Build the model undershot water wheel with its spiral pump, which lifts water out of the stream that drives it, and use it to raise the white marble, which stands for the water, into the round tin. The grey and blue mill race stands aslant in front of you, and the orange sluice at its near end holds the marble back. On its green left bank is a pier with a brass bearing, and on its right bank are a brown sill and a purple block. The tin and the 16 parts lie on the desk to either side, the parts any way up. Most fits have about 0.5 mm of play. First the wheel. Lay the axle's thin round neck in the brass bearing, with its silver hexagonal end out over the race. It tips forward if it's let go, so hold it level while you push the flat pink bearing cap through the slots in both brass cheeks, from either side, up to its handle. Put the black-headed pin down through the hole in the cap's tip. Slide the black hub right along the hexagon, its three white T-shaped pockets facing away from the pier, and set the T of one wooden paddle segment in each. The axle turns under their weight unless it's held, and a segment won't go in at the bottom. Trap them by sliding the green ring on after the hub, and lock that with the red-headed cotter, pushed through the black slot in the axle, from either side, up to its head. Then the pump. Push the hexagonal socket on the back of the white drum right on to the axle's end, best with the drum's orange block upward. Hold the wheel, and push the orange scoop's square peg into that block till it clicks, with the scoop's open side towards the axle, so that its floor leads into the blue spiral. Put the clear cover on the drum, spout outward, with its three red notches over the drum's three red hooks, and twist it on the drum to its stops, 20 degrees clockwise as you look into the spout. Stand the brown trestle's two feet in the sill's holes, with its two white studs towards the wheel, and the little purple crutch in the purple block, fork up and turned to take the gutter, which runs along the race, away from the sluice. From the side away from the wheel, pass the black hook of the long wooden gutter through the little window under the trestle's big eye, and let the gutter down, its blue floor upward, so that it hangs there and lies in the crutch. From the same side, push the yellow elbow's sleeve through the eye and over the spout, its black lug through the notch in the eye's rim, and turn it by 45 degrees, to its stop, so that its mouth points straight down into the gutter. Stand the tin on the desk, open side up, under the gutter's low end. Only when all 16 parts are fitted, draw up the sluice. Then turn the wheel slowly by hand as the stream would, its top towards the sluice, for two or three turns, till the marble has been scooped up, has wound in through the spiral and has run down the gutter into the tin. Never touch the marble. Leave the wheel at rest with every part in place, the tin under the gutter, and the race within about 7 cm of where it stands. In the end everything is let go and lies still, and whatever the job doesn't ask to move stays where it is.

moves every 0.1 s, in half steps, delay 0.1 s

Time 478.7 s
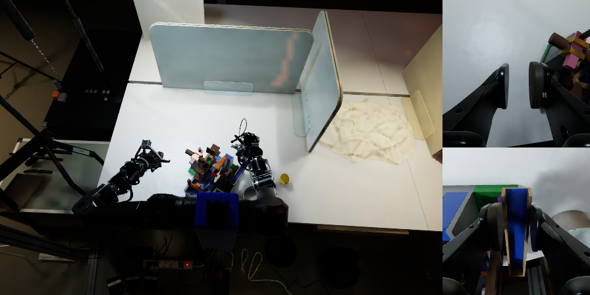C561 R535799392499600495585498447027e546742342 L437762385521571567598483488021e398712307

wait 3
R498498504
R494498510
R490496512
R486496514
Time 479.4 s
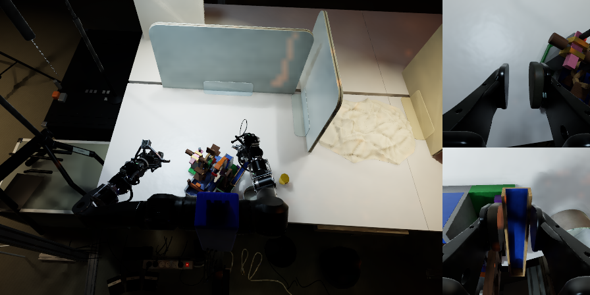C561 R536800392500600493584496446027e545742343 L437762385521571567598483488021e398712307

R486496510
R492496508
R494496506
R494496506
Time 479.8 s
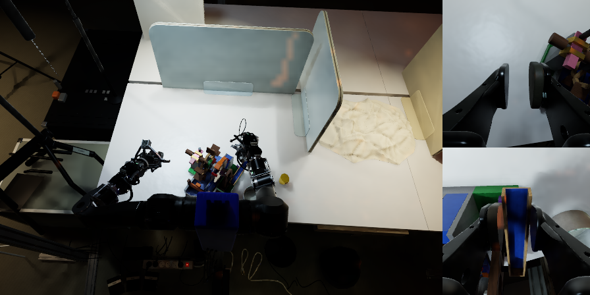C561 R535800393500600494584497446027e544741344 L437762385521571567598483488021e398712307

R494496506
R494496504
R498498502
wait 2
R496500504
R492500506500504500490
